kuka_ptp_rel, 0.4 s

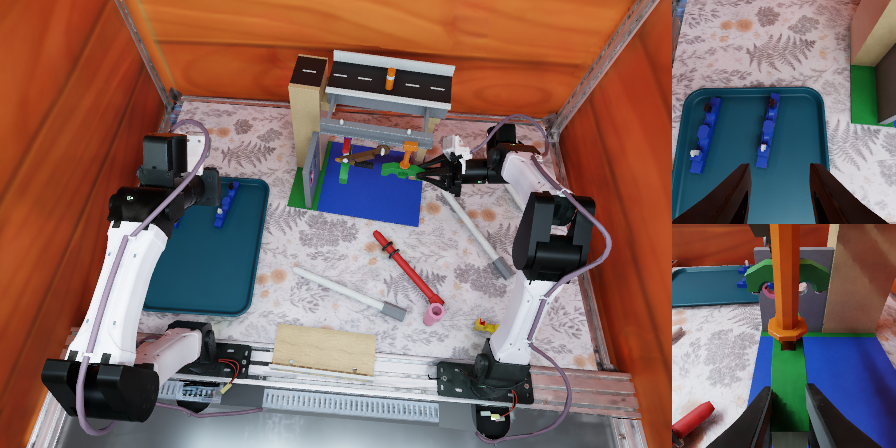R joints 1 121 91 -46 -75 -76, 432 -148 161, 7 97 -24, 100 -7 1, 18. L joints 0 61 65 -50 0 -1, 308 305 253, 69 0 -72, 0 -100 0, 34. Camera -135 19 940, 47 2 -88, 8 -100 2

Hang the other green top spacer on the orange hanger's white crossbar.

R: PTP_REL {A1 -0.02, A2 0.08, A3 0.11, A4 -0.10, A5 0.01, A6 -0.33}
R: GRIP(0.0)
L: GRIP(34.5)
